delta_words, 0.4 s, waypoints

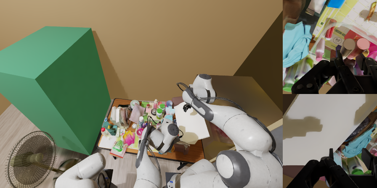R 384 801 552, 0 100 0, -79 0 -61, 54. L 151 952 418, -12 93 35, -91 4 -42, 32. Camera 1123, 1 75 66, 100 -2 0

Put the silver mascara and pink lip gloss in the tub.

R right 0 tipaway 0 close 1 L left 1 up 6 away 32 tipnear 11 ccw 27 tipright 10 close 32
